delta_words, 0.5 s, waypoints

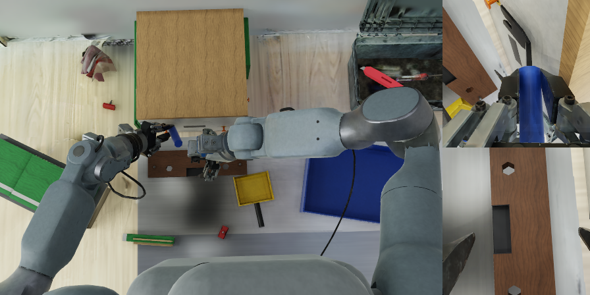R -65 1259 198, -43 90 -1, -3 0 100, 99. L -137 1174 264, 51 76 41, 14 -54 83, 20. Camera 1330, 0 98 18, 100 0 0

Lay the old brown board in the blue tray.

R left 8 down 57 near 2 tipaway 0 open 1 L tipaway 0 close 20
